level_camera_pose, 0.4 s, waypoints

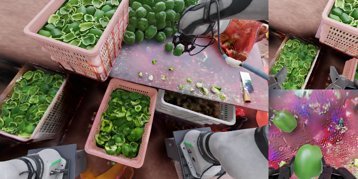R 326 579 511, -1 100 2, 81 2 -59, 55. L -477 303 206, -7 88 48, 99 1 13, 89. Camera 702, 6 93 37, 100 -6 0
R581645378499600502581502441055 L381576301493588548599501513089

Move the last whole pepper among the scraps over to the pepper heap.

R606646399500600499588500453015
